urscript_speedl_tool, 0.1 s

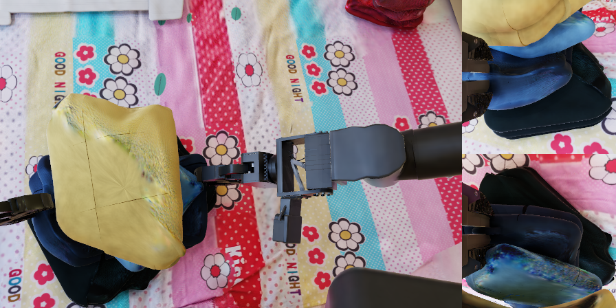R 81 766 241, -67 74 8, -74 -66 -13, 9. L -211 747 168, 51 79 34, -77 60 -23, 10. Camera 899, 16 92 36, 99 -17 0

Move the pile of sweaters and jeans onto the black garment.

speedl(in_tool([0.004, -0.006, 0.006, 0.03, 0.05, 0.02]), a=5) # right
rq_move(255) # right
speedl(in_tool([0.005, 0.018, 0.021, 0.09, 0.05, -0.05]), a=5) # left
rq_move(255) # left
